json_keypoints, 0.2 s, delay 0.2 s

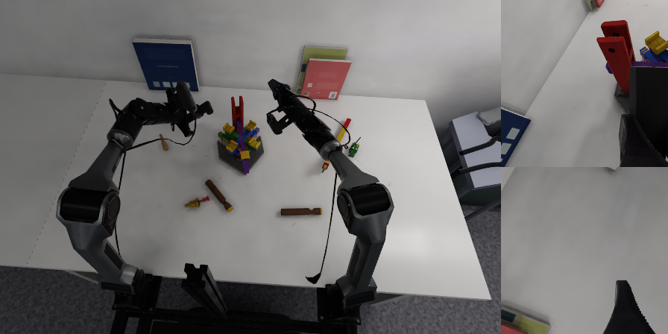R 558 -76 283, 84 53 -9, -14 39 91, 36. L 472 156 253, 60 -53 -60, -80 -45 -40, 23. Camera -125 -22 948, 51 1 -86, 5 -100 2
{"right": {"points": [456.7, -139.5, 294.3, 561.7, -86.4, 257.7, 553.8, -65.0, 308.5]}, "left": {"points": [399.6, 219.6, 325.4, 454.9, 146.6, 244.9, 488.8, 165.9, 261.9]}}

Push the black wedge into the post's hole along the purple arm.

{"right": {"points": [425.0, -71.5, 293.3, 499.9, 21.4, 262.4, 471.4, 42.0, 305.5]}, "left": {"points": [400.2, 217.4, 328.2, 466.9, 149.4, 254.6, 482.5, 158.7, 262.8]}}
